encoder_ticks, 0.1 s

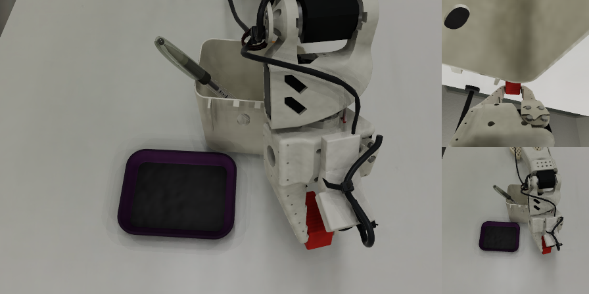R joints -4 49 -56 59 103, 358 31 77, 60 4 -80, -21 97 -10, 20. Camera 434 -44 384, -42 0 -91, 3 100 -2
2001,2606,1416,2723,3218,20

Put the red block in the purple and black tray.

2070,2602,1433,2699,3180,0
